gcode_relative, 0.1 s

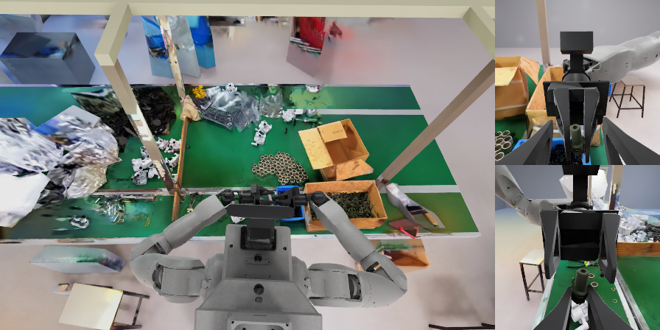R 403 -98 252, -5 100 0, 100 5 -1, 15. L 403 -87 281, 4 -100 1, -100 -4 1, 46. Camera -108 38 1422, 51 0 -86, 3 -100 2

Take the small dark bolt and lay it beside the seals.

T1 G91 G1 X0.0 Y0.0 Z0.0 A0.0 B0.0 C0.0 S0.0
T2 G91 G1 X-0.1 Y-0.4 Z-0.2 A0.0 B0.0 C0.0 S46.3
